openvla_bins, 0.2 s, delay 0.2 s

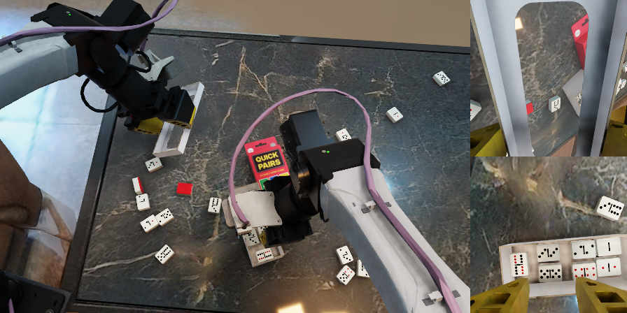R 47 115 641, -41 44 80, -24 -90 37, 34. L -110 -56 678, 55 50 68, 81 -11 -57, 62. Camera 729, 0 -37 -93

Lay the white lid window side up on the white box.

134 111 111 112 95 179 92 139 140 105 158 185 129 163
